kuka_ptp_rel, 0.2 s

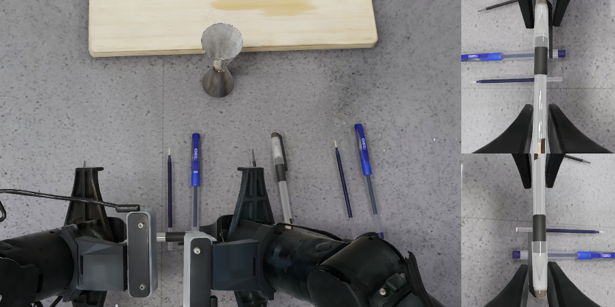R joints 40 85 -59 19 34 -68, 264 -14 68, 30 49 -82, 94 0 34, 14. L joints -31 80 -53 -24 39 78, 264 72 68, 30 -46 -83, -94 -1 -33, 10. Camera 154 5 718, 30 -6 -95, -2 -100 6

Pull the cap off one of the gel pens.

R: PTP_REL {A1 -2.00, A2 -1.32, A3 1.37, A4 1.88, A5 0.44, A6 -3.11}
R: GRIP(0.0)
L: PTP_REL {A1 2.11, A2 -0.89, A3 1.07, A4 -1.52, A5 0.65, A6 3.02}
L: GRIP(0.0)
